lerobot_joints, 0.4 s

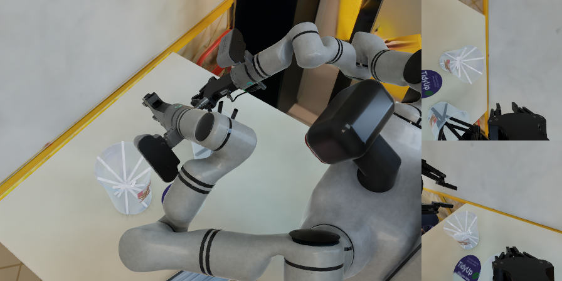R joints 41 96 -99 -114 -141 -82 206, 455 -80 222, 63 37 -68, 48 -88 -3, 11. L joints -62 -91 94 121 142 105 -332, 452 70 333, 75 -26 -61, 63 2 77, 33. Camera -21 495 1088, 35 -47 -81, -80 -60 0
{"right_j1.pos": 41.3, "right_j2.pos": 96.0, "right_j3.pos": -98.8, "right_j4.pos": -113.6, "right_j5.pos": -140.9, "right_j6.pos": -82.2, "right_j7.pos": 205.5, "right_grip.pos": 16, "left_j1.pos": -62.5, "left_j2.pos": -90.9, "left_j3.pos": 93.9, "left_j4.pos": 121.0, "left_j5.pos": 142.4, "left_j6.pos": 105.1, "left_j7.pos": -332.2, "left_grip.pos": 52}

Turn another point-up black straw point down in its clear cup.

{"right_j1.pos": 37.1, "right_j2.pos": 98.3, "right_j3.pos": -101.6, "right_j4.pos": -114.4, "right_j5.pos": -144.0, "right_j6.pos": -79.2, "right_j7.pos": 204.9, "right_grip.pos": 47, "left_j1.pos": -62.5, "left_j2.pos": -90.9, "left_j3.pos": 93.9, "left_j4.pos": 121.0, "left_j5.pos": 142.4, "left_j6.pos": 105.1, "left_j7.pos": -332.2, "left_grip.pos": 53}
